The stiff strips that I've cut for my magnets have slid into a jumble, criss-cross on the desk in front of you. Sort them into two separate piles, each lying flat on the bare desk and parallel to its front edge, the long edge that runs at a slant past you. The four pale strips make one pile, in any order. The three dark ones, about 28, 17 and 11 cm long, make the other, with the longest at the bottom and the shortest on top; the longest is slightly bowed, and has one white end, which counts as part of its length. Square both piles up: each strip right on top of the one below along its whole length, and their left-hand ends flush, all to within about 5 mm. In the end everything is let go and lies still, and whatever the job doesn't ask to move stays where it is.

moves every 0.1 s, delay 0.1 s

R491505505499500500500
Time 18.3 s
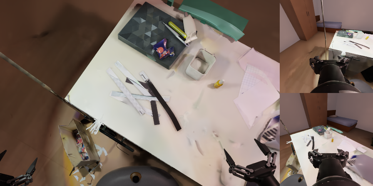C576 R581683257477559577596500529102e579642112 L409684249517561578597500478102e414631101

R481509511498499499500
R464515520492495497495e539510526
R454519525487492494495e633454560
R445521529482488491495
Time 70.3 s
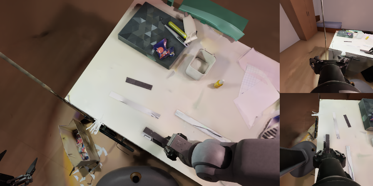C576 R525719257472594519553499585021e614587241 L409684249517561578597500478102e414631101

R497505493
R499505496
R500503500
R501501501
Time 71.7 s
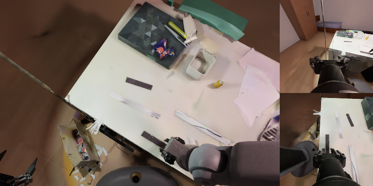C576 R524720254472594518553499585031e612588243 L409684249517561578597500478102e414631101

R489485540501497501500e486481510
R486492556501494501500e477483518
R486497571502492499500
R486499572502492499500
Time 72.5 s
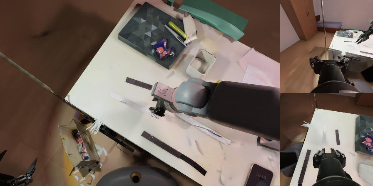C576 R513715295469594512536500593031e593581256 L409684249517561578597500478102e414631101

R490502547
R494503535
R497504516
R498502506
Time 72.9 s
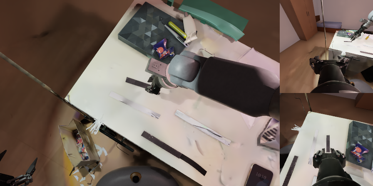C576 R509716312468594512532499595031e584583260 L409684249517561578597500478102e414631101

hold
R498500499
R498500499
R498500499
hold
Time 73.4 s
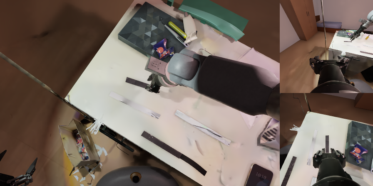C576 R509716313468594512532499595031e583584261 L409684249517561578597500478102e414631101

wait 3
R495504501
R490508502
R490511503500501500500
R493511504
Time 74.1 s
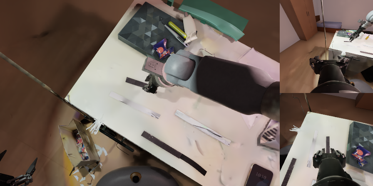C576 R506718313468594512532499595031e581586262 L409684249517561578597500478102e414631101

R498509503
R500506502
R501502502500501499495
R501501501500500499495e495497501
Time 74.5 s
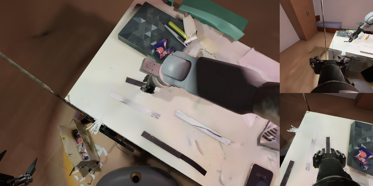C576 R505721314468594512533499594031e579588263 L409684249517561578597500478102e414631101

R501501500500500500495
R503501501500500499495
R504501501500500499495
R504501501500500499495
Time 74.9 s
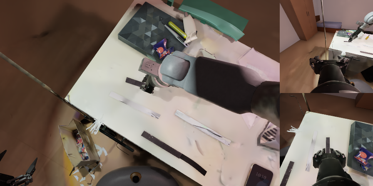C576 R504721314468594512533499594024e578588263 L409684249517561578597500478102e414631101

R503501500500500500495
R502501500500500500495
R502496500500500500495
R501492500500500500495
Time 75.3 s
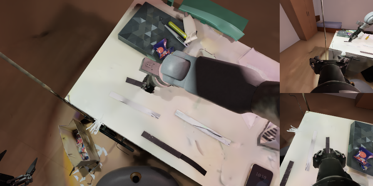C576 R505721314468594512533499594021e578588263 L409684249517561578597500478102e414631101

R500486500500500500508
R498483500
R497488500
R497494501
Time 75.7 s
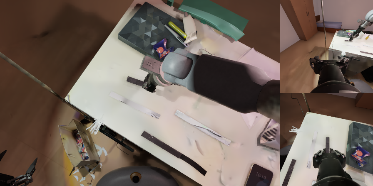C576 R506717314469594512533499594021e579584262 L409684249517561578597500478102e414631101

R498498500
R498498500
R498498500
R498498500
R498499501
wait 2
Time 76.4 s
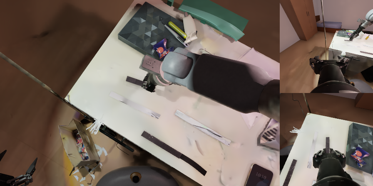C576 R505716314469594512533499594021e580583262 L409684249517561578597500478102e414631101

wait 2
R503497490500501500500
R507493479
R513492462500503500500
R517494452500505500500
R520498438498507500500
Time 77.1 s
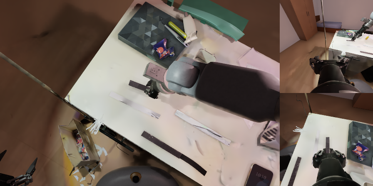C576 R509714306469594515537498593021e587581259 L409684249517561578597500478102e414631101

R522500434498508500500
R522501432499507500500
R521501433499506500500
R518503441498505501500
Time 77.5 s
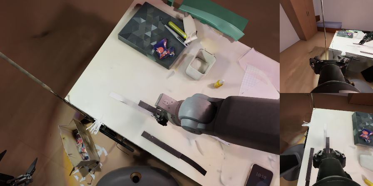C576 R518713283472594518548497588021e601580250 L409684249517561578597500478102e414631101

R515506449498504501500
R511509464
R507510473
R504506488e499499501
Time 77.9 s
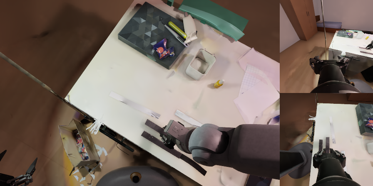C576 R523715267472594518552499586021e609581245 L409684249517561578597500478102e414631101

R503503494e497497502
hold
hold
hold
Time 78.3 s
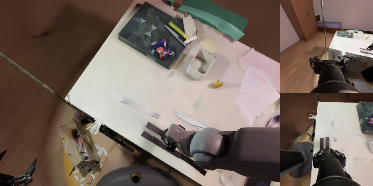C576 R524717264472594518552499585021e609581245 L409684249517561578597500478102e414631101

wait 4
R497501496
R495503492
R491505486
R489505484
R489504484
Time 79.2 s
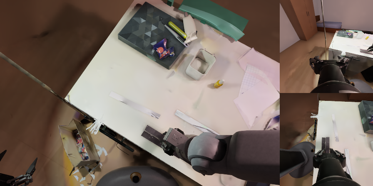C576 R523718260472594518552499585021e608583246 L409684249517561578597500478102e414631101

R491504487500499500500
R495504493
R497504497
R499502501
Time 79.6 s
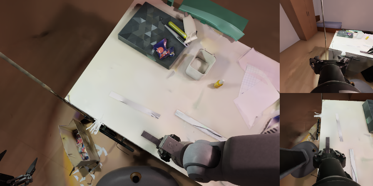C576 R520720256472594518551499586021e606585248 L409684249517561578597500478102e414631101

R500501502
R500500502
hold
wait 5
R500500500500500500514
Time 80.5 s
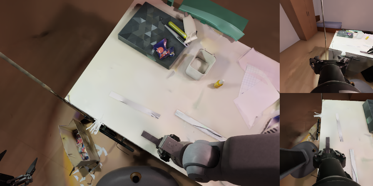C576 R520720256472594518551499586021e606586248 L409684249517561578597500478102e414631101

R500500500500500500510
R500499500500500500507
R500498500
R497491509
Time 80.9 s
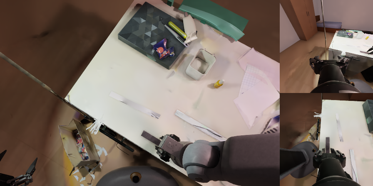C576 R520720256472594518551499586031e606585248 L409684249517561578597500478102e414631101

R493484517500499500500
R485486538501497501500
R480492552500495500500
R479497561501496499500
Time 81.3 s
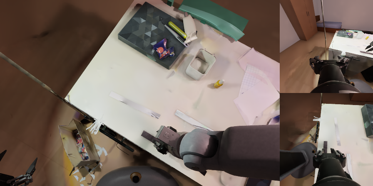C576 R516716265471594516548500588031e603582250 L409684249517561578597500478102e414631101

R479498562502496500500
R485502545
R491504532
R496504513
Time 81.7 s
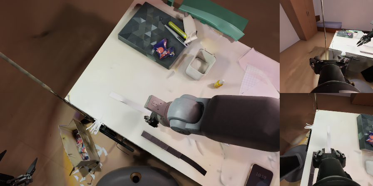C576 R508716285470594516545499590031e594581255 L409684249517561578597500478102e414631101

R498501504e492497503
Re495496502
hold
R501501498
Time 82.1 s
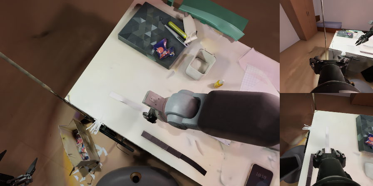C576 R508716288470594516545499589031e591581257 L409684249517561578597500478102e414631101

R500501498
hold
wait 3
R496504502
R492509505
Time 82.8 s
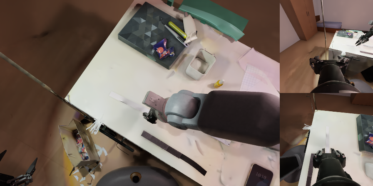C576 R507716287470594516544499590031e591581257 L409684249517561578597500478102e414631101

R491512505
R492511505e485504507
R495508503e487499506
R500506502
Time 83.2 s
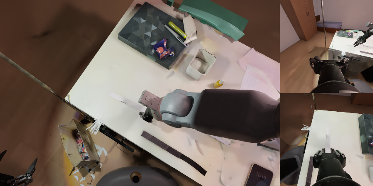C576 R504720288470594516544499590031e587583259 L409684249517561578597500478102e414631101

R502503502500500499495
R501502501500500500495
R501501500500500500495
R501501500500501500495e497498501
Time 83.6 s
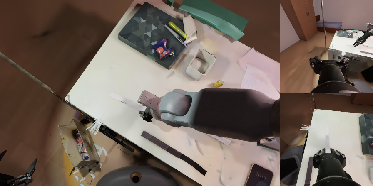C576 R504721289470594516544499590027e585583260 L409684249517561578597500478102e414631101

R501501500500501500495
R501501499500500499495
R501501499500500500495
R501501499500500500495
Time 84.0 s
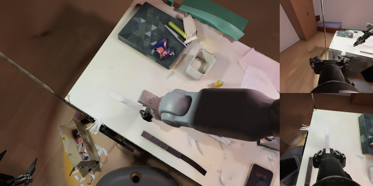C576 R504721289470594516545499589021e584582260 L409684249517561578597500478102e414631101

R500496499499500500495
R500492499499500500495
R500486501500500500495
R500483502501500500508
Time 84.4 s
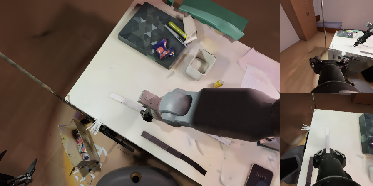C576 R504720288471594515544500590020e584581260 L409684249517561578597500478102e414631101

R498487503
R497493503
R498497503
R499497503
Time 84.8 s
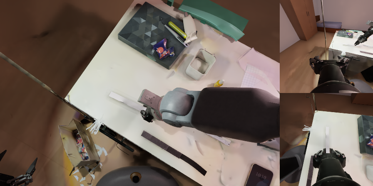C576 R505717288471594515544499590020e585578259 L409684249517561578597500478102e414631101

R499497503
R499498503
R498498502
R499499502
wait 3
R510496496
R520493490
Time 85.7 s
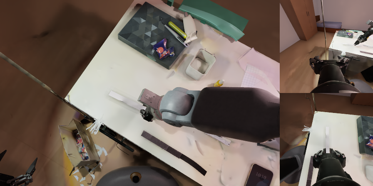C576 R505716289470594516544499590020e587578258 L409684249517561578597500478102e414631101

R536494481499502500500
R545495475
R554498471499503500500
R557499469499503500500
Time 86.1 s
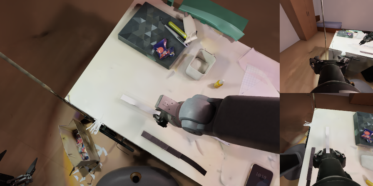C576 R519713283470594517546498589020e598574251 L409684249517561578597500478102e414631101

R559501467499503499500
R558501467499504500500e549499453
R557501467499504500500e550503447
R558502467498504500500
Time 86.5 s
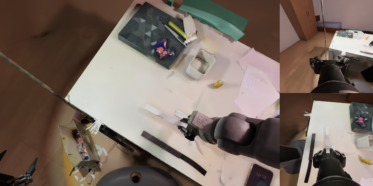C576 R542713272471594519549498587020e615571236 L409684249517561578597500478102e414631101

R549504472499503500500
R542507477
R529508483
R521509488e512508479
